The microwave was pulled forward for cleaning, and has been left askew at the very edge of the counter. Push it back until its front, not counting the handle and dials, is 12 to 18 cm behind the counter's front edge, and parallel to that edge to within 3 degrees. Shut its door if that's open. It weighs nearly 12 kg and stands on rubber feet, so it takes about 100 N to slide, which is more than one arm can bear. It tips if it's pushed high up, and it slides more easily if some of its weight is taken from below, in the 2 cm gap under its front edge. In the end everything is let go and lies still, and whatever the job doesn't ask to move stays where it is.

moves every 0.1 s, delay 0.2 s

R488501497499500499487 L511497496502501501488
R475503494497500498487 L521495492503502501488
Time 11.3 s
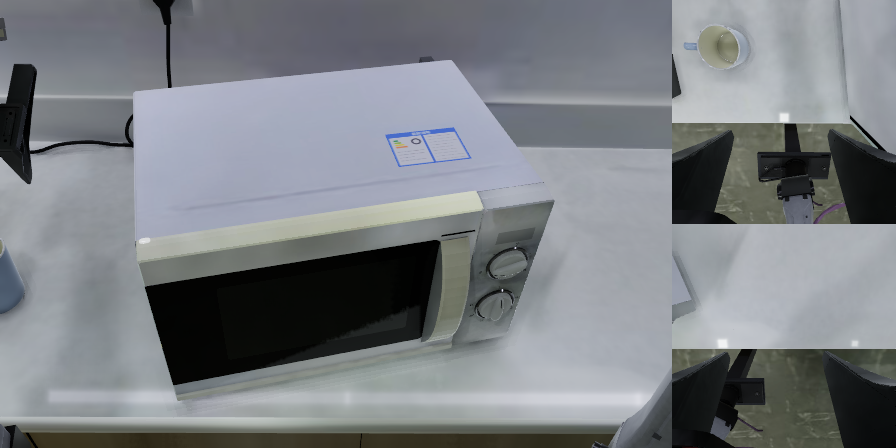C542 R613602388497588548600503501087 L405603385498590544600500505087

R457502488498501496480 L537490485507505501480
R446496482500501493487 L545483479512505501487
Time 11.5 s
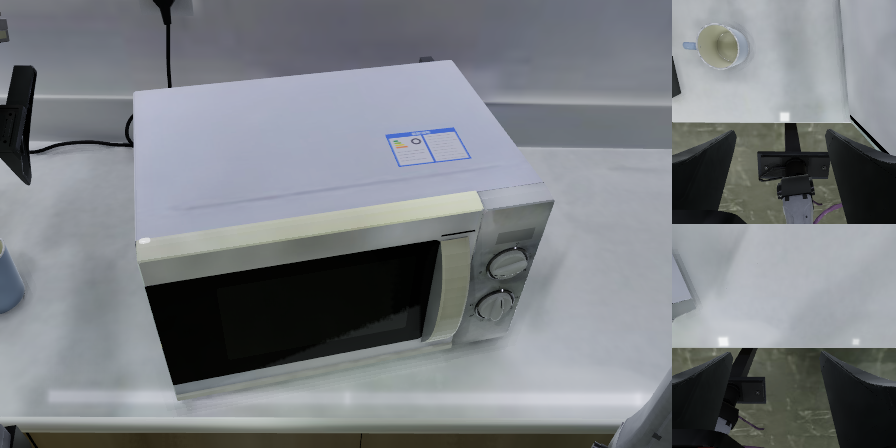C542 R612604388496589545600504502078 L407603384498590544600500504079

R441495475503502492481 L551480474516506499480
R441499473505503492487 L551480472517506497487
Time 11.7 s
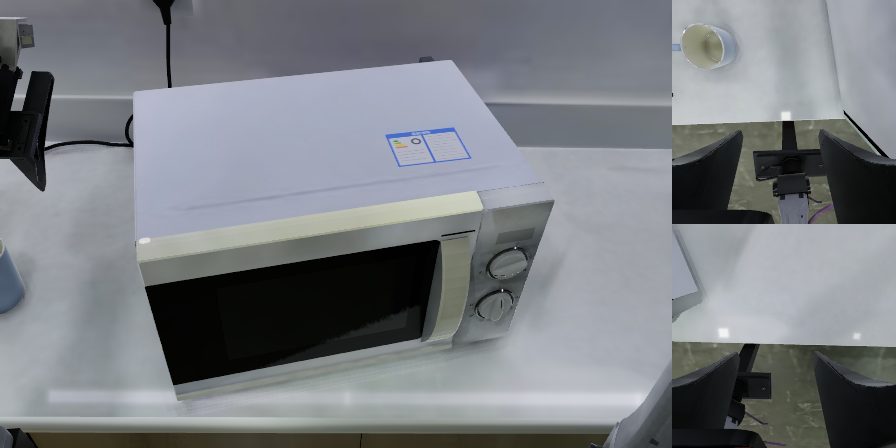C542 R601607386496591542600502505062 L417602382501588547600501497063

R444506471506503493480 L550484471516506495480
R446510471507502494487 L548487471516507493487
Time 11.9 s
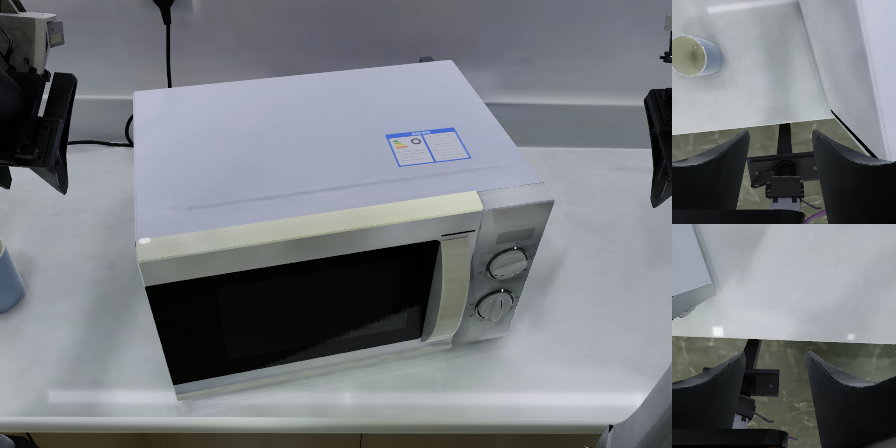C542 R590607382499590544600497509050 L427599377505583555599501489050

R449514470510501496480 L547489471516508490481
R451516470512501498487 L546490470515508488487
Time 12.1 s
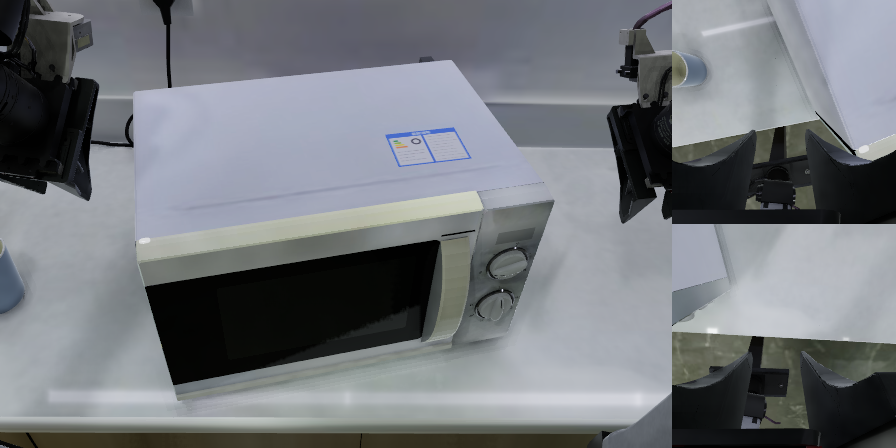C542 R581609378500589545599494512041 L434597374510579560598500483041

R454520470513500501480 L546493470514509486480
R455523472514499503487 L546496471514509485487
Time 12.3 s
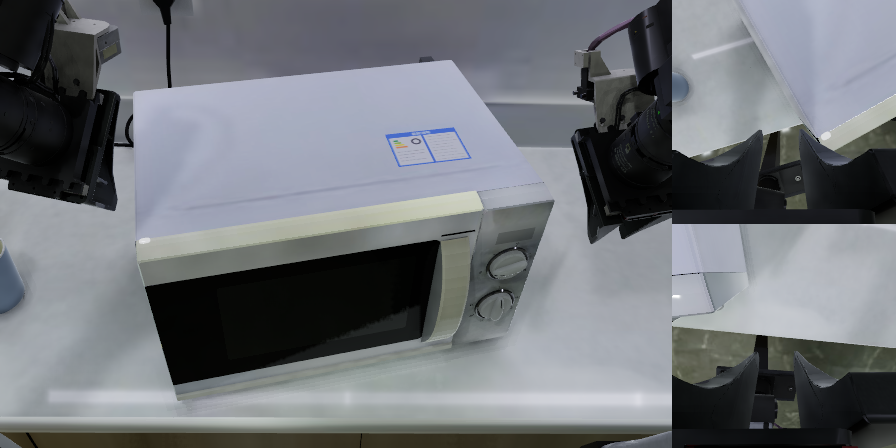C542 R571612373499587549598492517029 L444596368520573565596497473029

R457527474514498505480 L545503472513508486481
R459530476514497507487 L543508474512507487487
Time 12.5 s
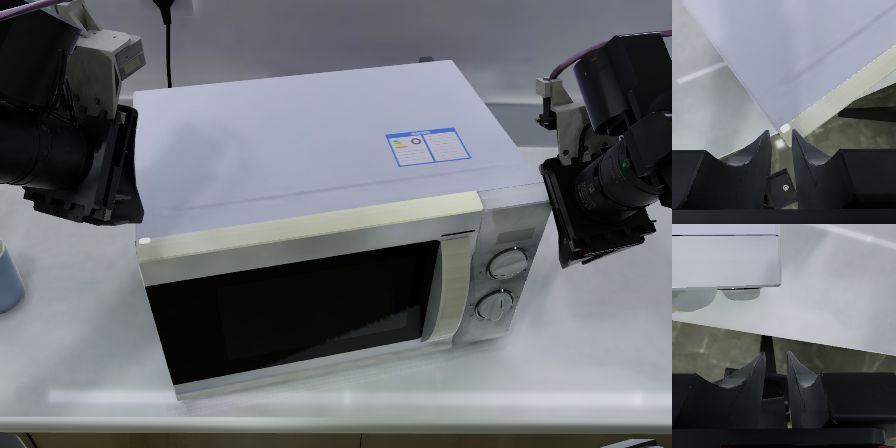C542 R559617366493583556596491525013 L457595362536563569591491460013

R461532481515498508500 L539520481512503490500
R461534485516498509500 L536528486512500492500
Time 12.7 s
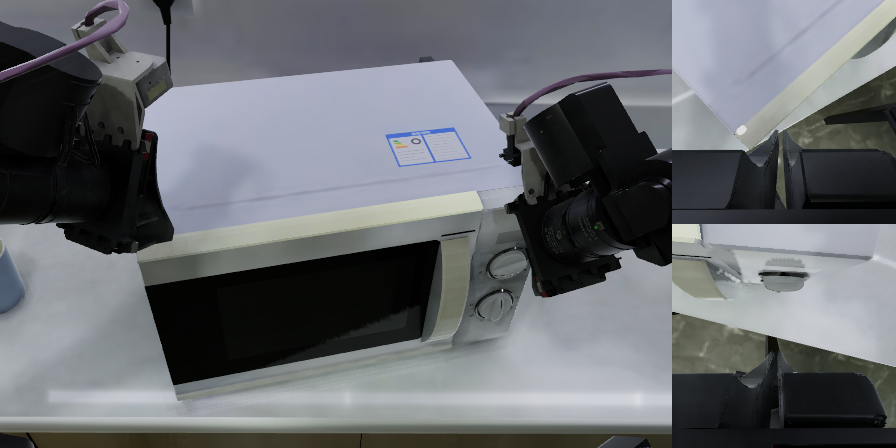C542 R552622361488580559595492531001 L464596357545557569587488453002

R461536491517500508500 L529539494513495496500
R463538496518502508500 L524543499514492498500
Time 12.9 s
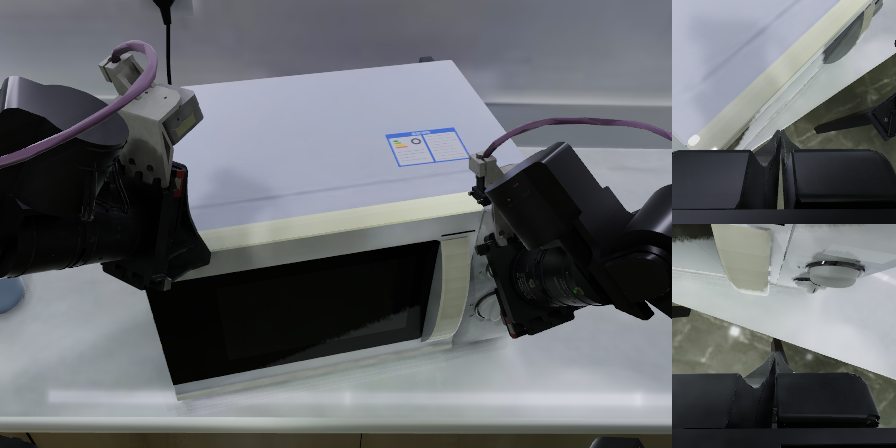C542 R541630356477574564591494540000 L475602352554548569583486446000

R466540504520507507500 L517548505515489500500
R470542510521510505500 L513550508515488501500
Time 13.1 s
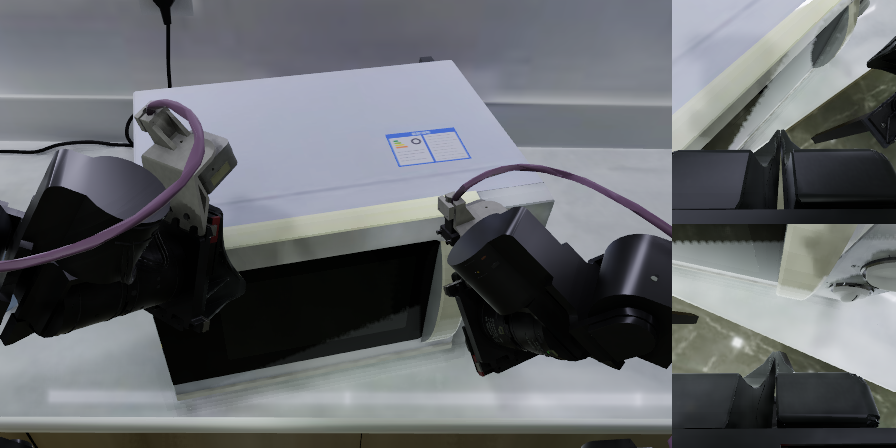C542 R533638353470567568589495544000 L482610351554542573583488445000

R479542517522513503500 L506555511515487503500
R487541520523514502500 L502556511515487504500
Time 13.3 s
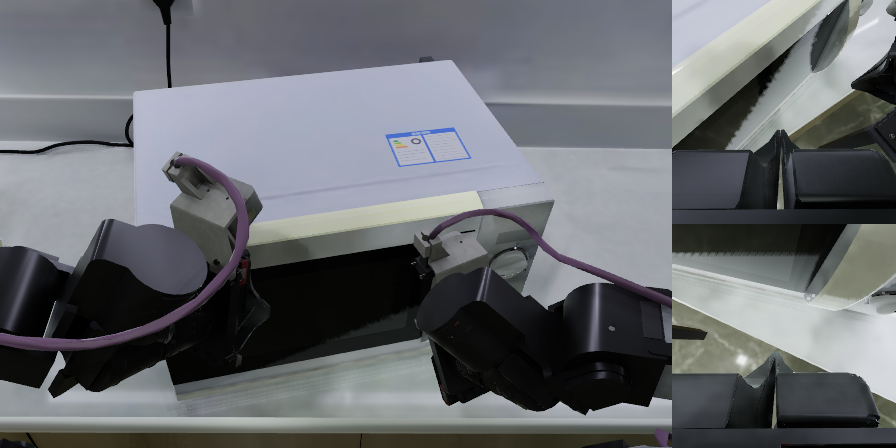C542 R527643353467561572590496544000 L485616351553538576584489447000

R498534522523515501500 L496556512514488506500
R505529522522516500500 L491555512514489507500
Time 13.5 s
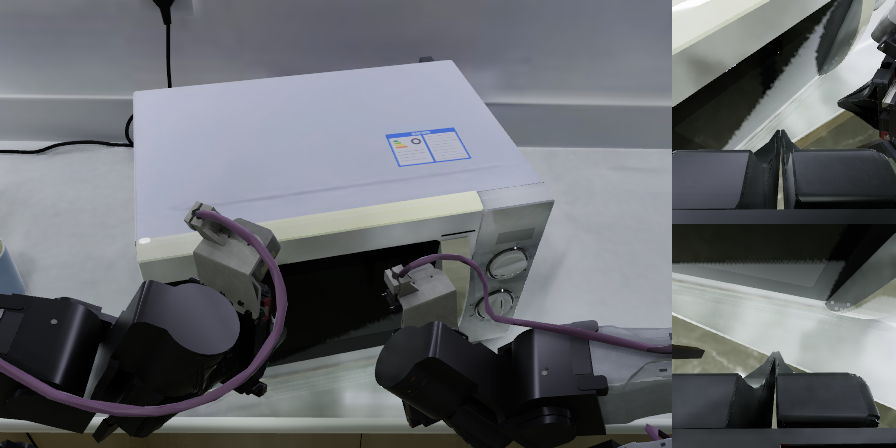C542 R519655356469550581592494538000 L489629352548530583588492452000

R513523523520516499500 L485552513512489507500
R517520522519516499500 L481551512511490508500
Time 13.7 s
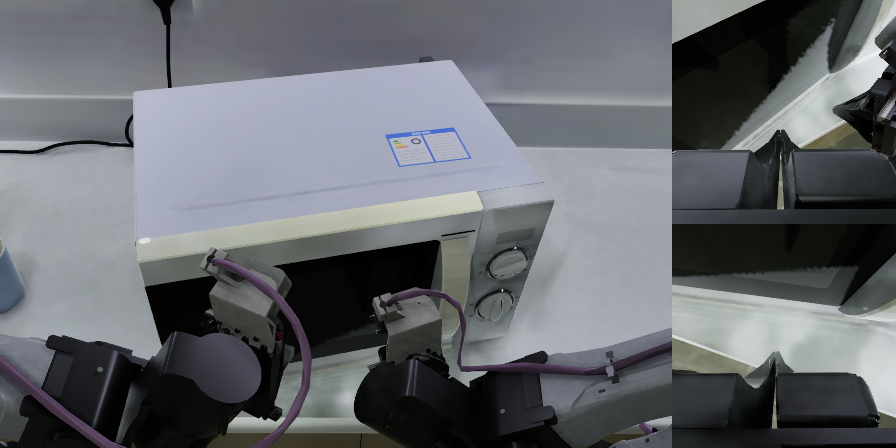C542 R517662359474541587595493532000 L489638354543525587590495457000

R524515522517516498500 L477548512510491508500
R530514522516517496500 L474546511509492509500
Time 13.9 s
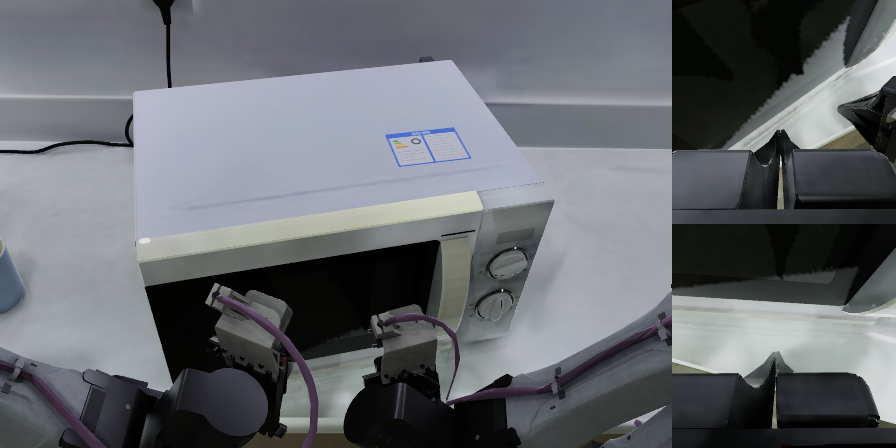C542 R517665361477534591596495527000 L488645355540522589592497460000

R538508523515519496500 L470542511507492510500
R543506522514521494500 L468540511506493511500
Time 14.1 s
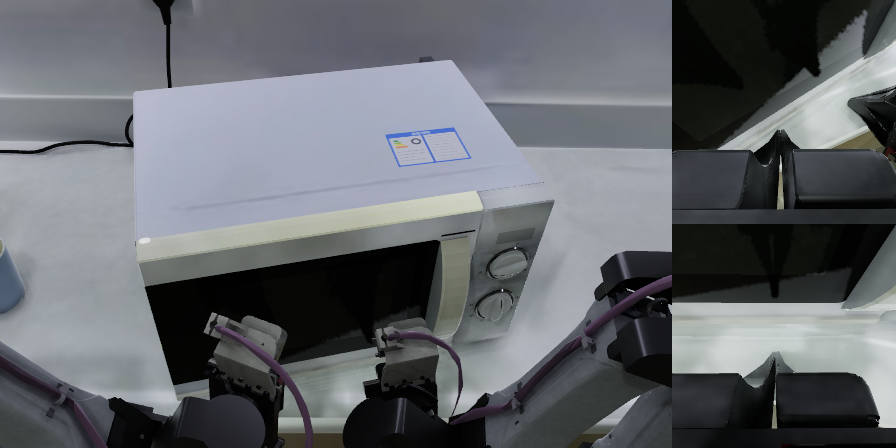C542 R518669364482526595598496520000 L486653356536518591593499463000

R542502518511519494500 L472530509505495509500
R538500513508517494500 L474524509504495509500
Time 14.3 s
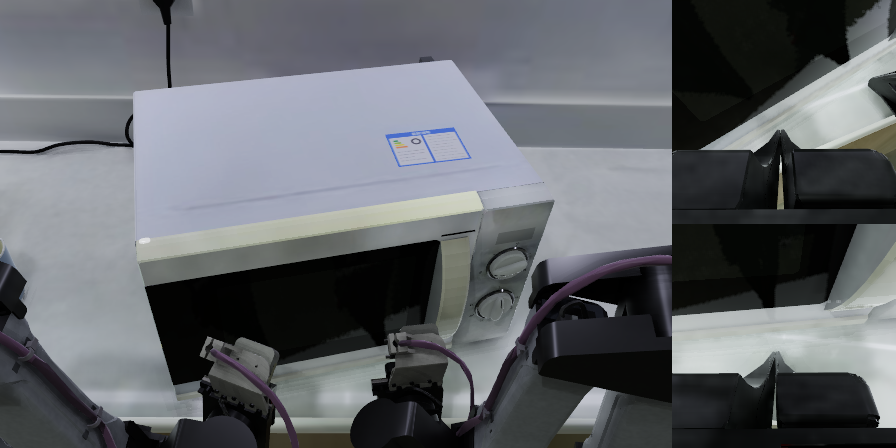C542 R523671369492517598600499508000 L481662358533516593594503467000

R531498509506514494500 L479515507503496508500
R526497507505512496500 L483511506503497506500
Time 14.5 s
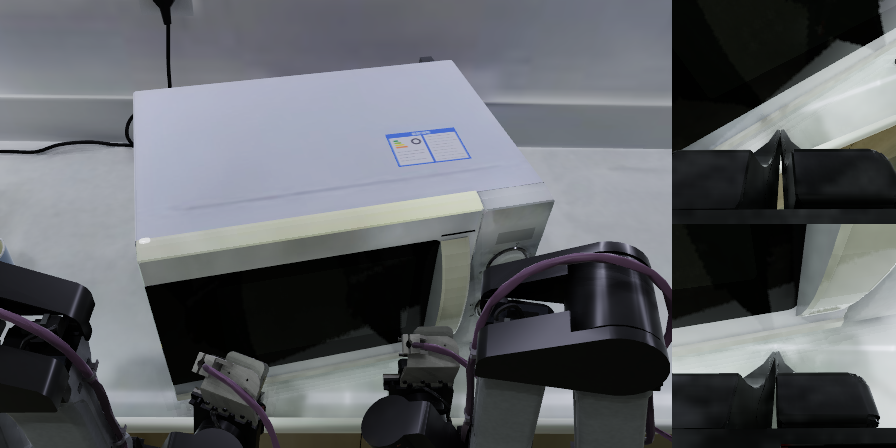C542 R528671372500512599600498500000 L477667359530516594595507468000

R519497504503509496500 L489505504502498504500
R514498502502506496500 L492503503502498504500
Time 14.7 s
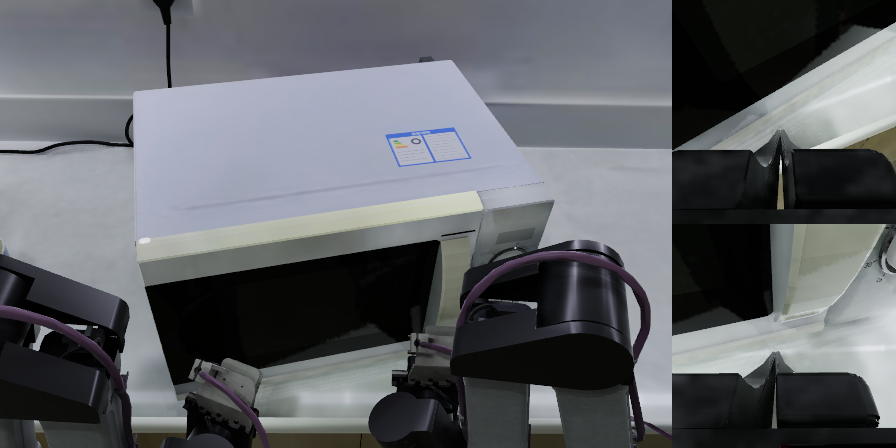C542 R530671373504510599600498496000 L475668359529516594595509469000

R509497501502504498500 L495499503501498502500
R508498501501504498500 L496499503501498502500
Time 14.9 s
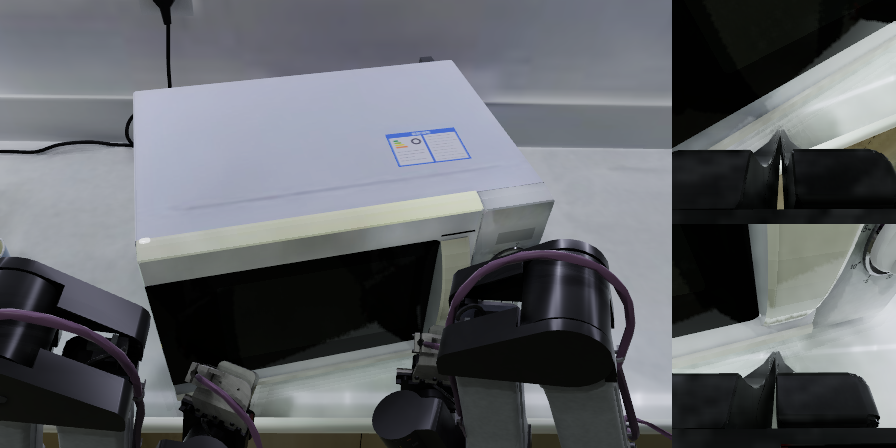C542 R532671374508509599600497492000 L474669359529516594595511469000

R508498501501504497500 L496499503
R506496501501503499500 L497498503
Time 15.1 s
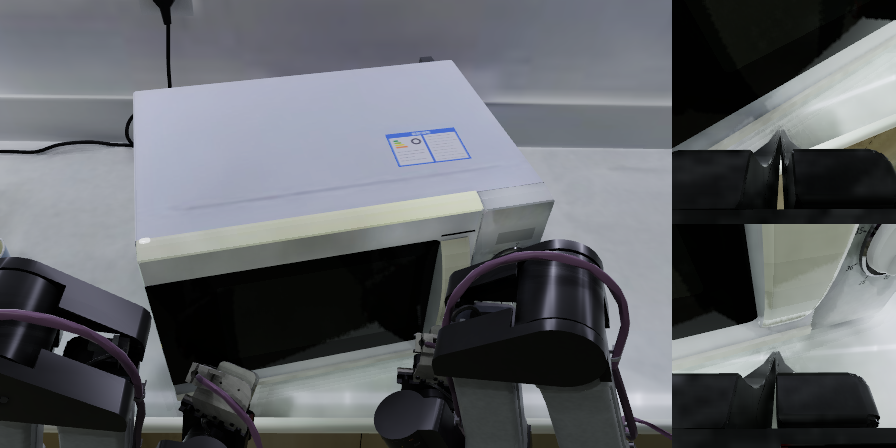C542 R533671374509509599600496492000 L474670359529516594594511469000

R504497501 L497498503
R504497501 L497498502
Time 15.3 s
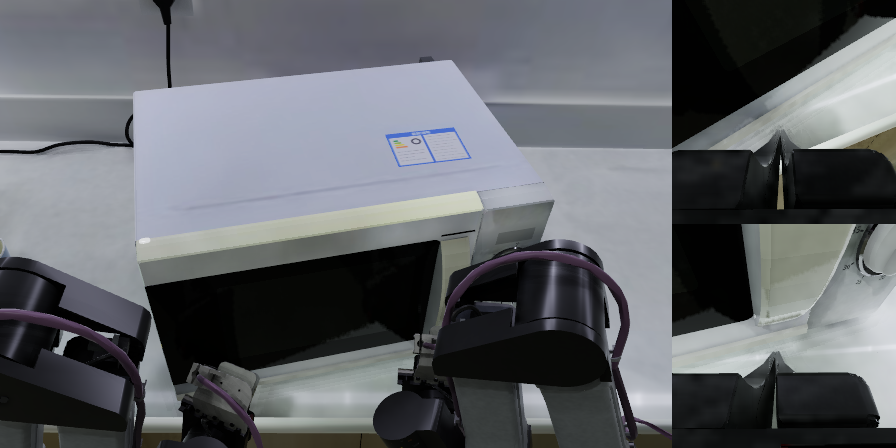C542 R533671374509508599599495491000 L473670359529516594595512469000

R504497501 L497498502
R504497501 L497498502
R504497501 L497498502
R504497501 L497498502
R504497501 L497498502
R504497501 L497498502
R502497501 L497498502
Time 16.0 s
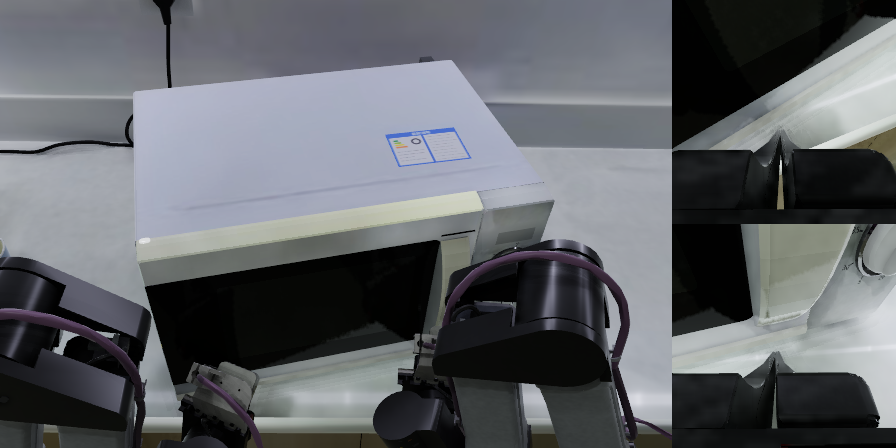C542 R534671374510508599599495491000 L473670359529516594595512469000

R502497501 L497498502
R501497500 L497498502
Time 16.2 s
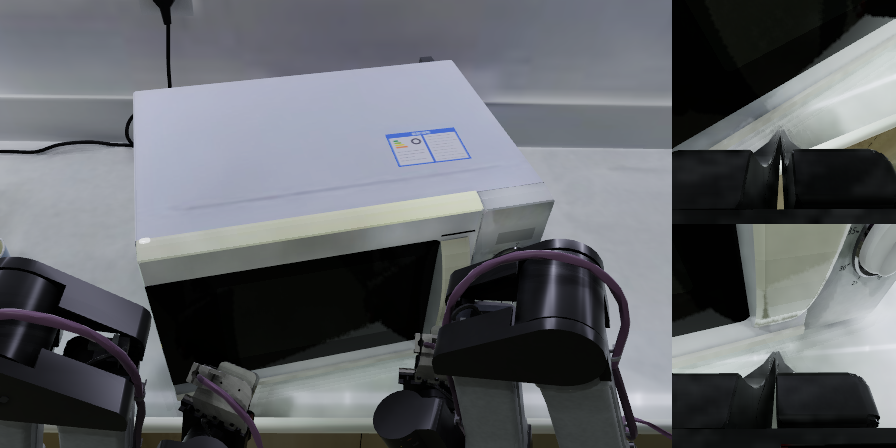C542 R534671374510508599599494490000 L473670359529516594595512469000

R501497500 L497498502
R500497500 L497498502
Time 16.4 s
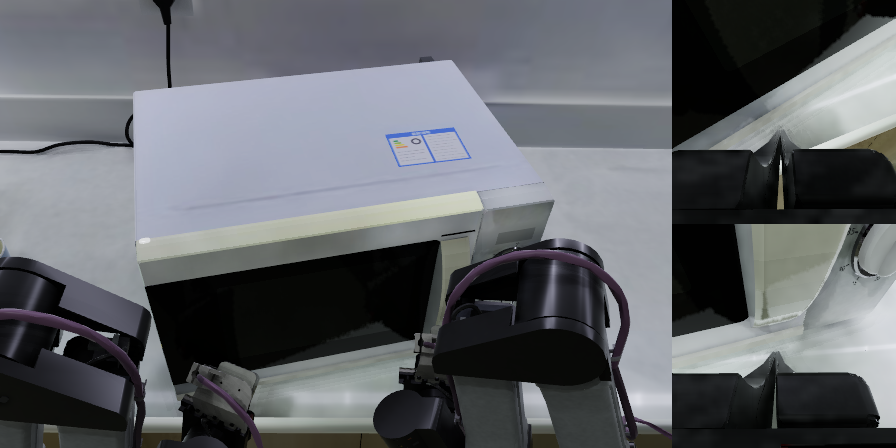C542 R534671374511508599599494490000 L473670359528516595595512470000

R500497500 L498498502
R500497500 L499498501
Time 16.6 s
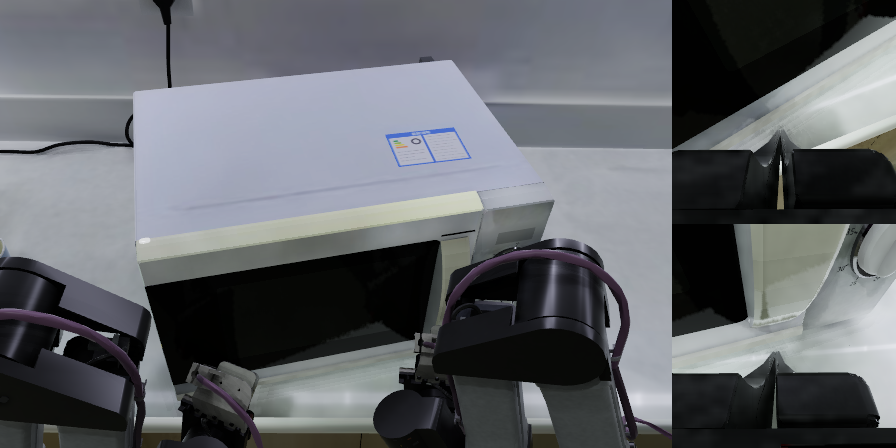C542 R534671374511508599599493490000 L473670359528516595595512470000

R500497500 L500498501
R500497500 L500498501
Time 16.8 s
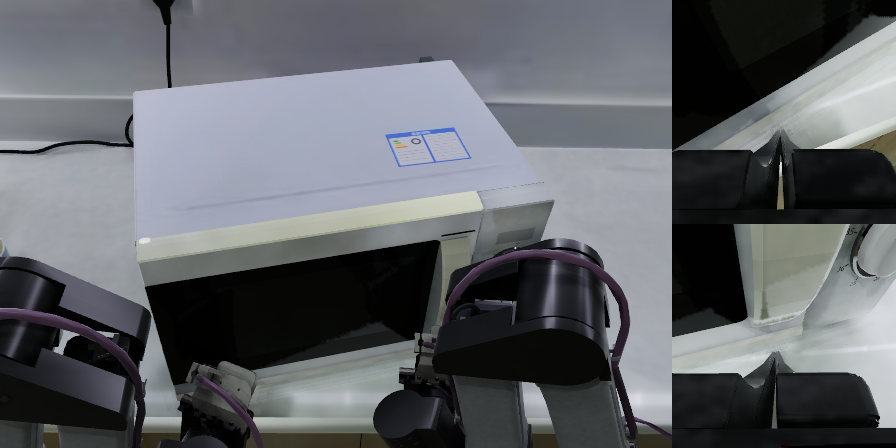C542 R534671374511508599599493490000 L473670360527516595595513471000

R500497500 L500497501
R500497500 L500498501
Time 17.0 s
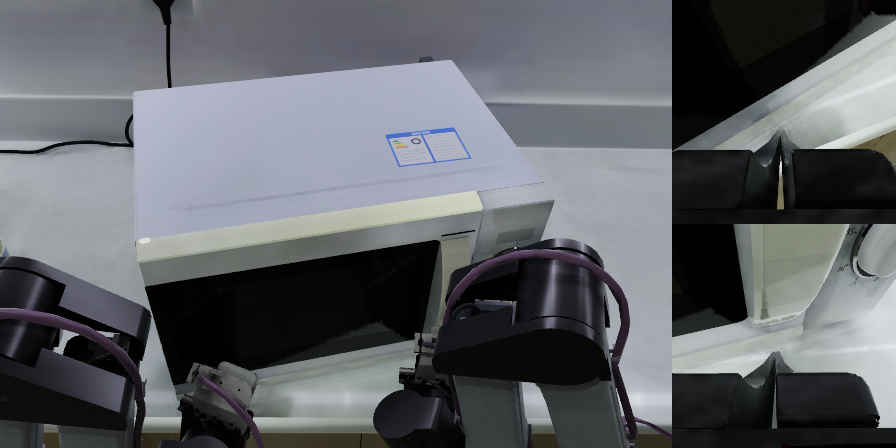C542 R534671374511508599599493490000 L473670360527516595595513471000

R501500504500502502500 L499501504499500500500
R502504507500503502500 L498505507498500500500
R501504509500504504500 L499505508497500500500
R498504508499502504500 L501506506497500500500
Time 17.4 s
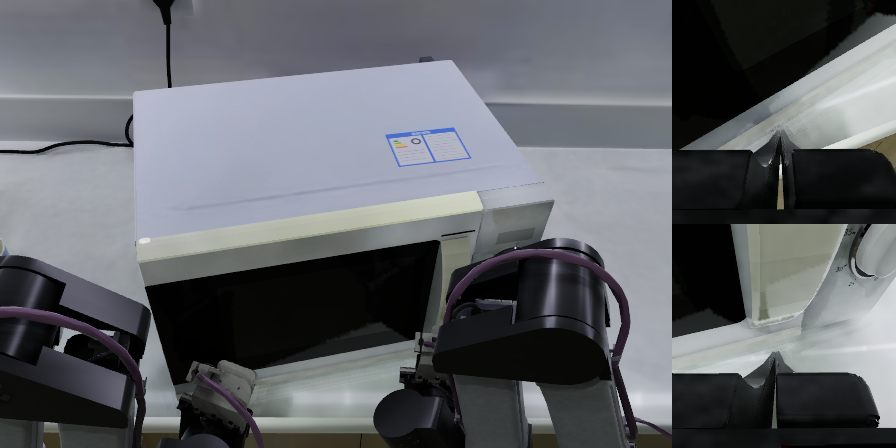C542 R536671375513508599599493487000 L471670361525516595595513473000

R495505507499500503500 L501506504
R493505506498498503500 L500506504498500501500
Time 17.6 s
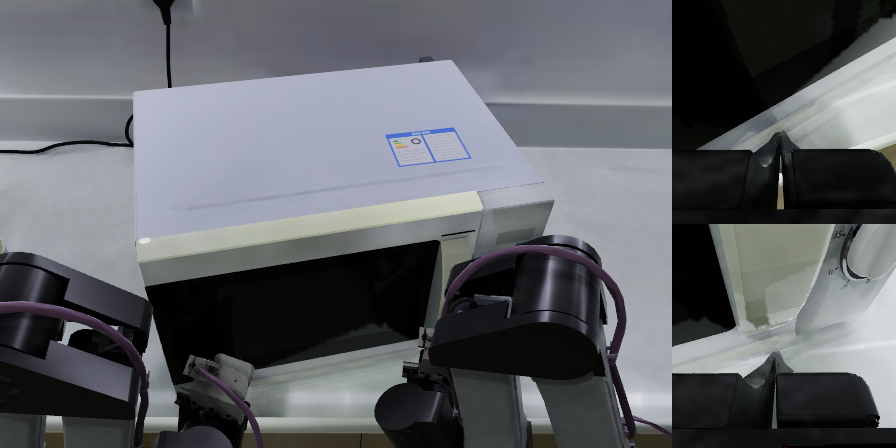C542 R536671376516508598599495485000 L471670362524516596596512474000

R490504506498498504500 L497504507499498501500
R488502505499498505500 L495502509500496501500
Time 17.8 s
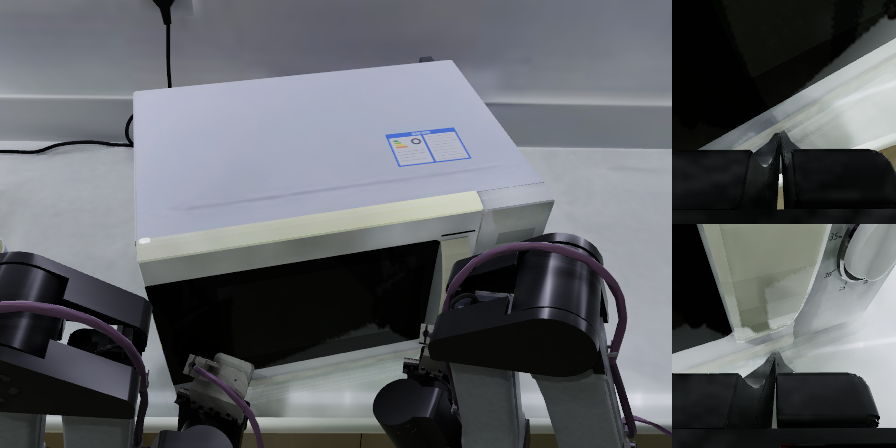C542 R537671377518508598598496483000 L471670362524516596596512474000

R487500505500497507500 L494501510500495500500
R486497506501497508500 L491496513501491499500
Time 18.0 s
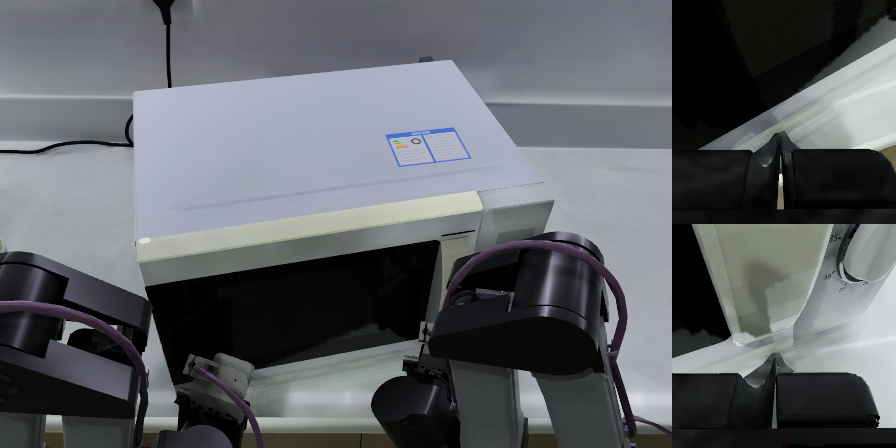C542 R537671378519508598598496481000 L471670362524516596596512474000

R485493507502498510500 L489491516503488497500
R487494506502499508500 L489491516503488497500
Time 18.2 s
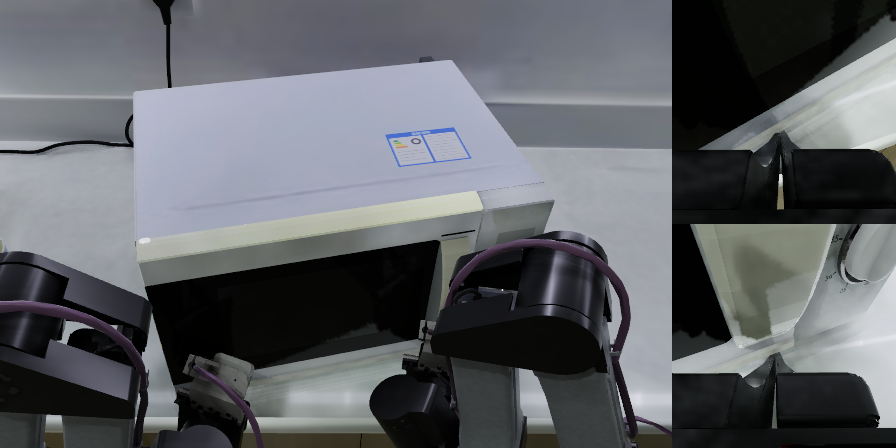C542 R536671378518508598598497482000 L471670362524516596596512474000

R486494506502499508500 L489492516503488498500
R486494506502499508500 L489492516503488497500
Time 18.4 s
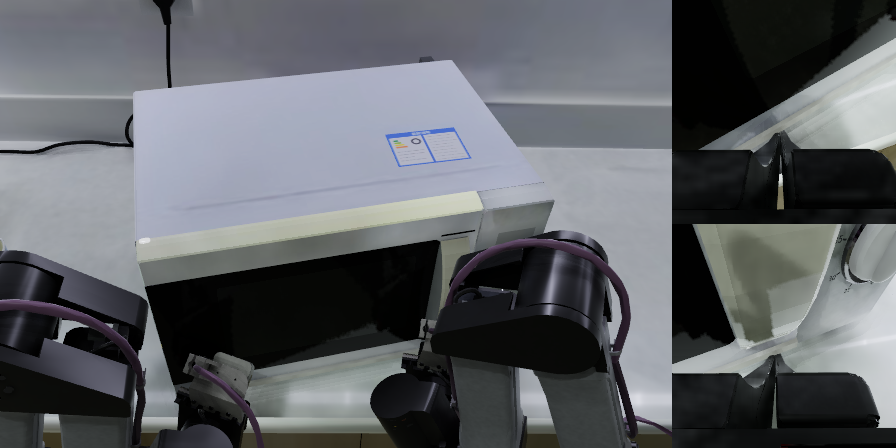C542 R536671378518508598598498482000 L471670362524517596596512474000

R486494506502499508500 L489492516503488497500
R487494506502499508500 L489492516503488498500
R487494505502499508500 L489492516503488498500
R487494505502499508500 L489491516503488497500
R487494505502499508500 L489491516503488497500
R482483510506500515500 L480484517507481496500
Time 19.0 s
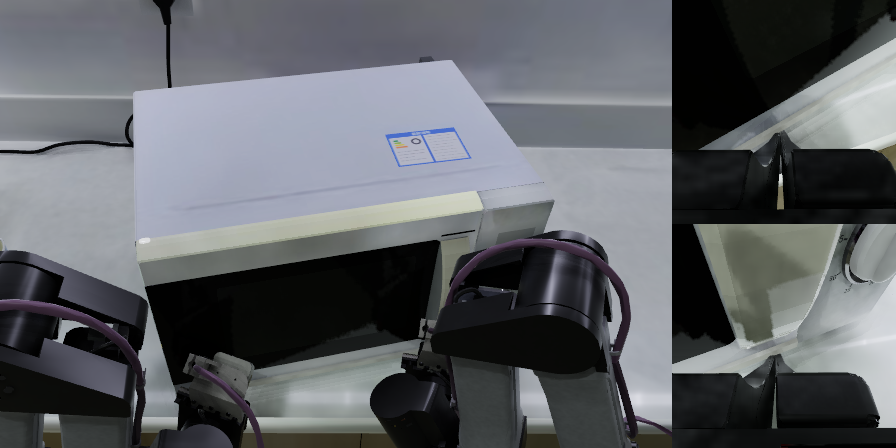C542 R536671378518508598598498482000 L471670362524517596596512474000

R477472514509502523500 L472474519510475495500
R474464516511503527500 L465467522512469492500
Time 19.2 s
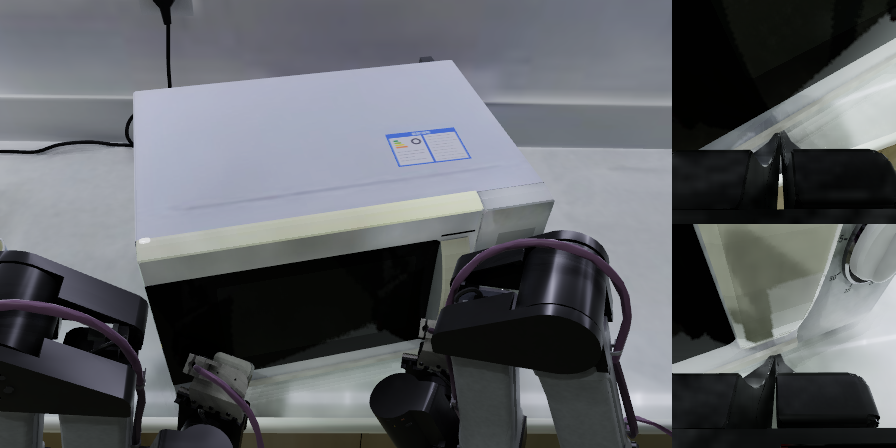C542 R536671378518508598598498482000 L471670362524517596596512474000

R471455518514504532500 L458461524513463489500
R471452519514505533500 L456459527513460487500
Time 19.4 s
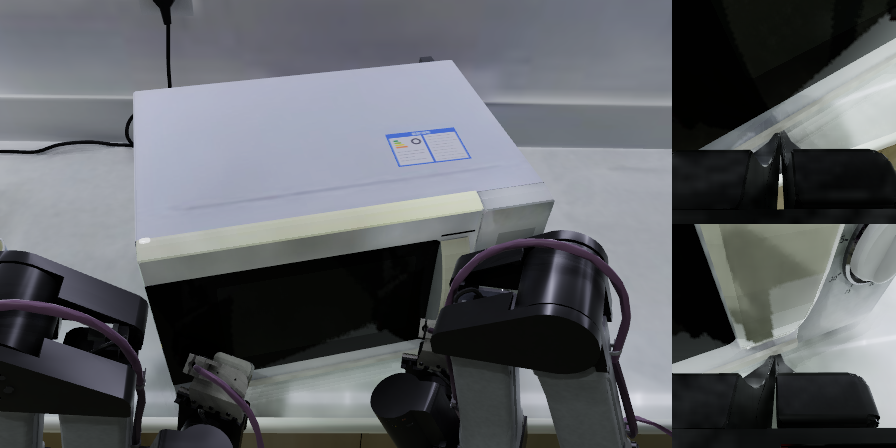C542 R536671378518508598598497482000 L471670362524517596596512474000

R471450521515506534500 L454457529513458484500
R471451522515507534500 L454458531514457483500
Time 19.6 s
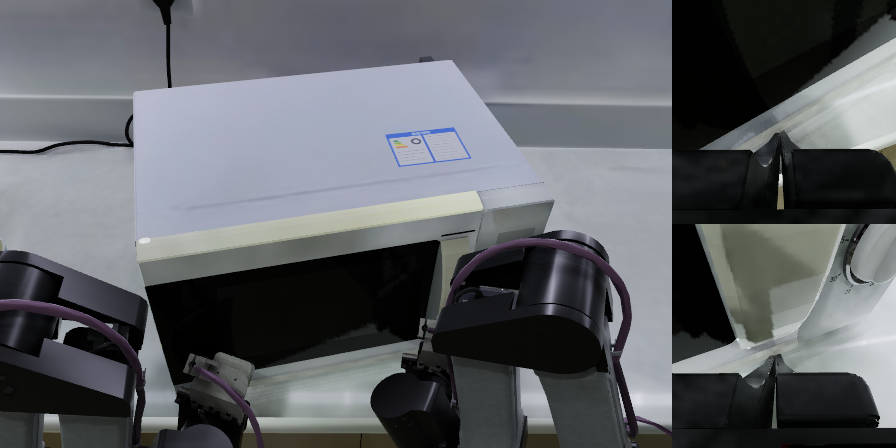C542 R536671378517509598598497483000 L471670362524517595596512473000

R471452523516507534500 L454458533514456482500
R470453524516507535500 L453457533514455482500
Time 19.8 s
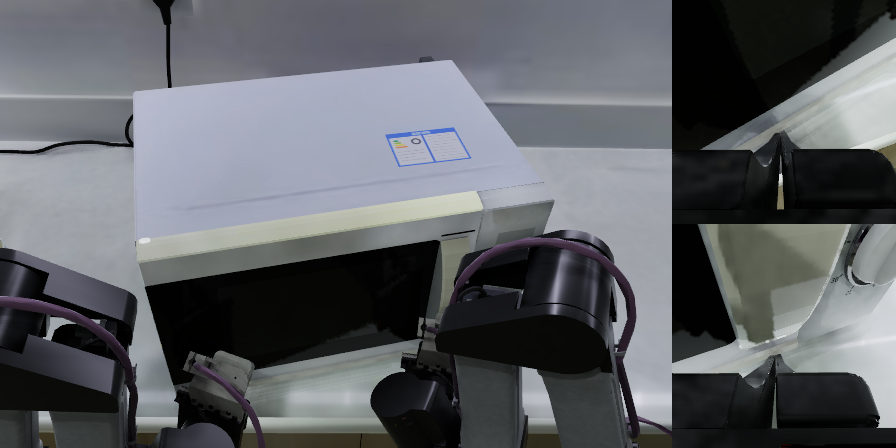C542 R536671378517509598598496483000 L471670362524518595596512473000

R472454524516508534500 L454457534514455481500
R472449525517510537500 L455454534516455481500
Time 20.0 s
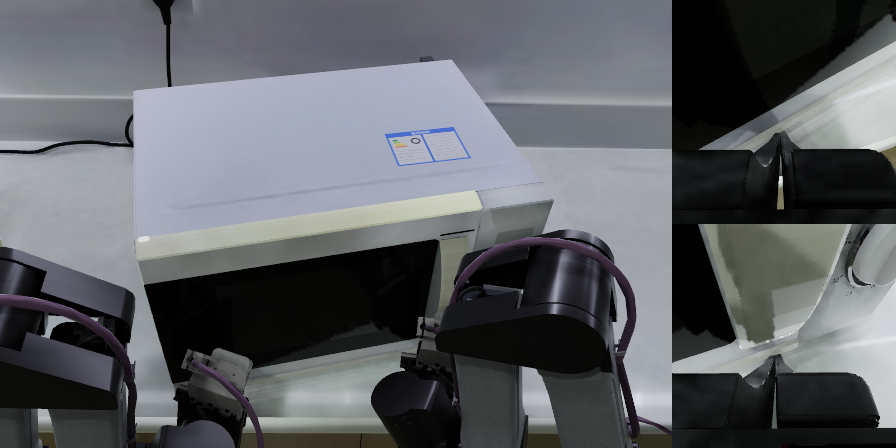C542 R535671378516510598599496485000 L470670363522518596597509476000

R473452523516509533500 L457455531515457482500
R474453524516510533500 L457457531515457483500
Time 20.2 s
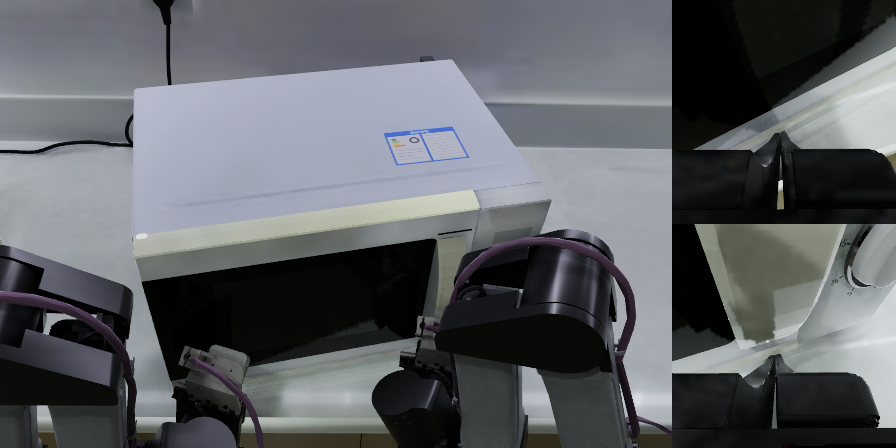C542 R535671378515510598599497485000 L470670364521518596597508477000

R475454524516510532500 L455453535516455481500
R474455525516511533500 L458454531515457482500
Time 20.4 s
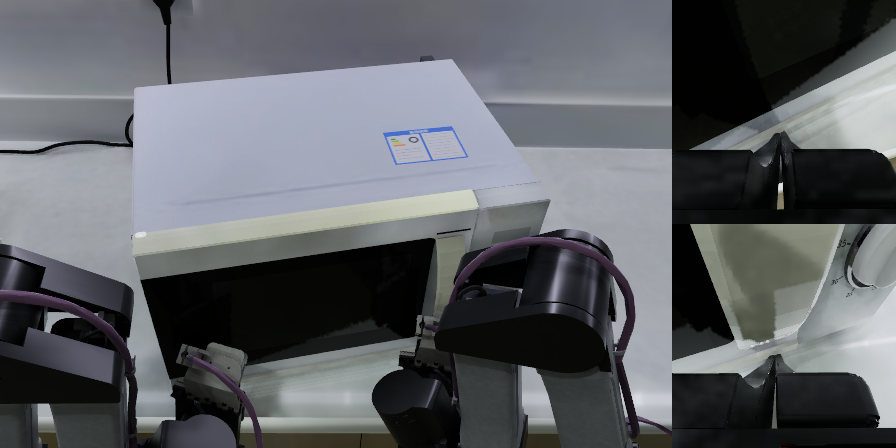C542 R535671379515510598599497485000 L469670364521518596597507478000

R475456526516511532500 L458454530515457483500
R478456525516513531500 L462456528515459483500
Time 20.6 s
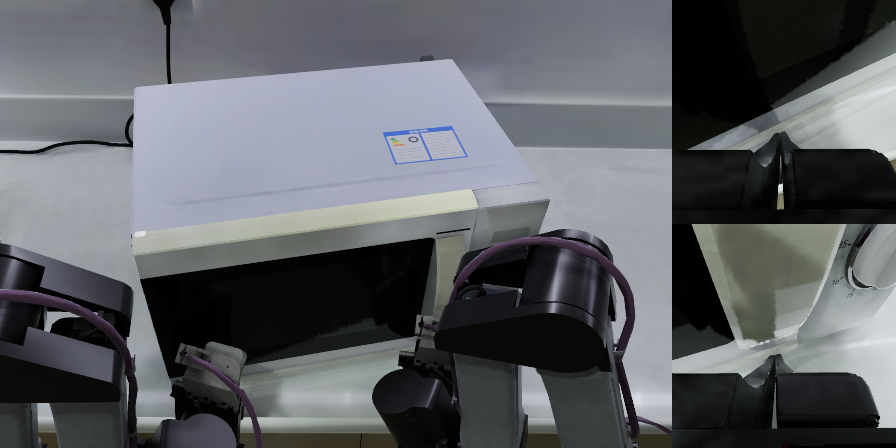C542 R534671379514510599599498487000 L468670365518518597598506481000

R479457526516513531500 L462452531516457481500
R479455525516513531500 L465453528515460481500
